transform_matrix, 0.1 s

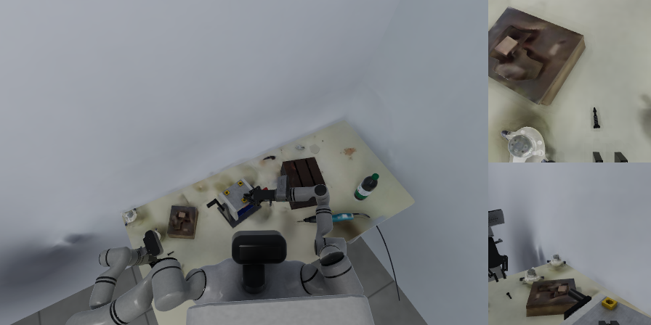R 391 -4 183, 16 92 -36, 98 -18 0, 8. L 174 386 58, 23 -17 -96, -89 -43 -13, 20. Camera -146 48 1287, 54 -4 -84, -4 -100 2
right matrix: 0.067 0.984 0.163 0.391 0.353 -0.176 0.919 -0.004 0.933 -0.004 -0.360 0.183; gripper: 0.008
left matrix: 0.388 -0.893 0.227 0.174 -0.886 -0.429 -0.174 0.386 0.253 -0.134 -0.958 0.058; gripper: 0.020

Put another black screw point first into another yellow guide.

right matrix: 0.069 0.985 0.161 0.390 0.351 -0.175 0.920 -0.003 0.934 -0.007 -0.358 0.179; gripper: 0.000
left matrix: 0.388 -0.893 0.228 0.174 -0.886 -0.430 -0.175 0.386 0.254 -0.134 -0.958 0.058
